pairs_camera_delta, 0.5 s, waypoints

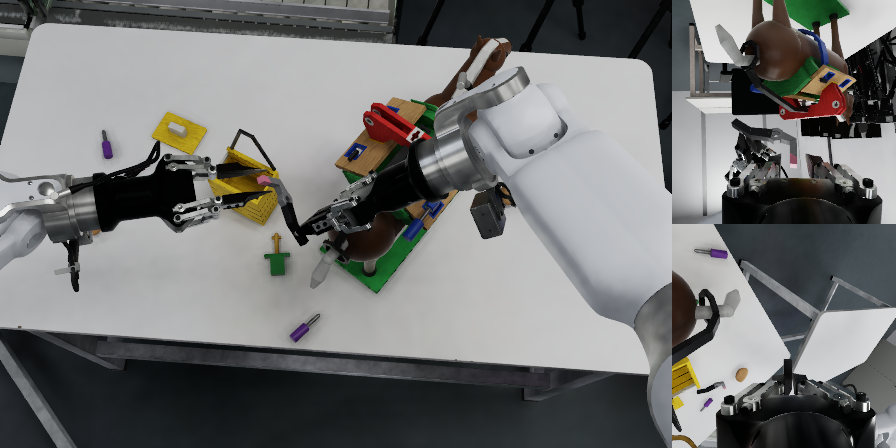R -41 7 823, -79 34 51, -33 46 -82, 9. L -94 -51 812, 96 -14 25, -22 -93 29, 27. Camera 1081, 0 -35 -94

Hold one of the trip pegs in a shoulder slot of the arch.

R: position x=+0 y=+0 z=+0 rotation rx=-0.1 ry=+0.0 rz=+0.0 grip=-9 | L: position x=+8 y=-1 z=+3 rotation rx=+0.1 ry=+0.1 rz=+0.1 grip=-27
